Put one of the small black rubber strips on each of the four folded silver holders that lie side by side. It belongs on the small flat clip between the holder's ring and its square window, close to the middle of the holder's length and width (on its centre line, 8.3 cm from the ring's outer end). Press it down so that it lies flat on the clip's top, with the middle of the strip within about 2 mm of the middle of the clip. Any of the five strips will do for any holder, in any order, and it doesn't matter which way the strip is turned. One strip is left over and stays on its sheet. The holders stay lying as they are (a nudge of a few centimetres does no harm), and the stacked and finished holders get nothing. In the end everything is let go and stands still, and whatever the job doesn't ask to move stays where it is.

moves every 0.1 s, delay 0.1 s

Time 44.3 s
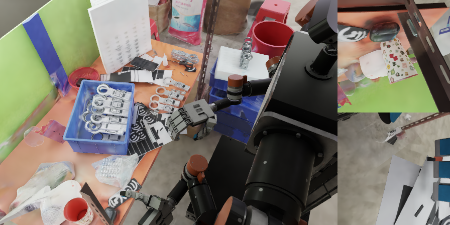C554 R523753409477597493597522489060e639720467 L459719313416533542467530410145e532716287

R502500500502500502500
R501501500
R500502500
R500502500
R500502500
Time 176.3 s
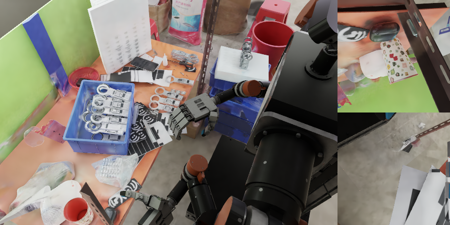C554 R530747410498600493599501488088e644719455 L459719313416533542467530410145e532716287

R500502496e498502506
R500502498
R501501498
R500501498
R500501498
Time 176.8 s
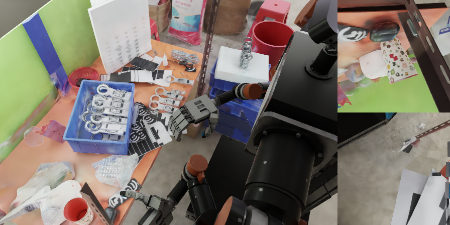C554 R531748408498600493599501488088e644719456 L459719313416533542467530410145e532716287

R500501498
R500501498
R501501498
R501501498
R500502498e498501506
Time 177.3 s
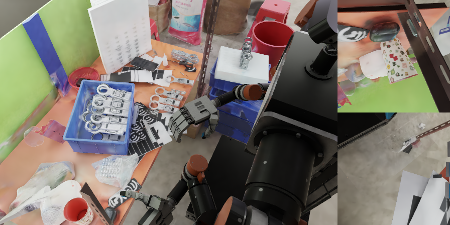C554 R531748407498600493599501488088e644719456 L459719313416533542467530410145e532716287

R500502497500499500500e497501506
R500502498
hold
R500500499
hold
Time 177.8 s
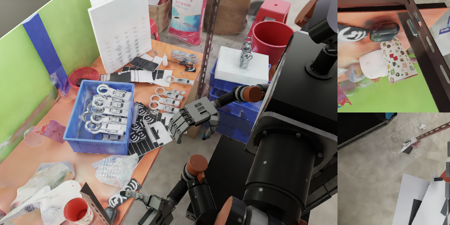C554 R531749406498600493599501489089e644720458 L459719313416533542467530410145e532716287

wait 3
R500501500499500501500
R501502500498500502500
R501503501498500502500
R501503502497500502500
R501502502497500502500
R501502502497500503500
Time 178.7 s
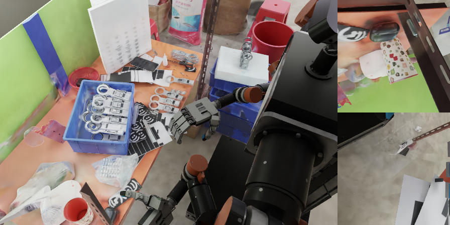C554 R531750407494599488599504489089e644721463 L459719313416533542467530410145e532716287

R501502501
R501503501
R500502500
R500503500
R500503501
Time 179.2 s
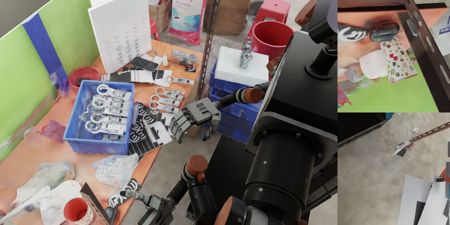C554 R532751407492599486599506489089e644721467 L459719313416533542467530410145e532716287

hold
hold
hold
hold
hold
R501501500
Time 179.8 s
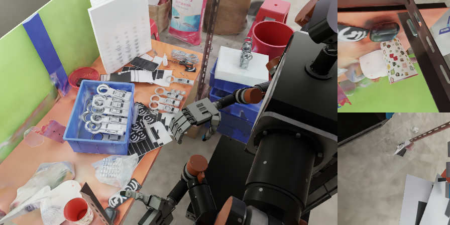C554 R532751407492599486599506489089e644721468 L459719313416533542467530410145e532716287

R501501501
hold
R500501500
R500502500
R501503500
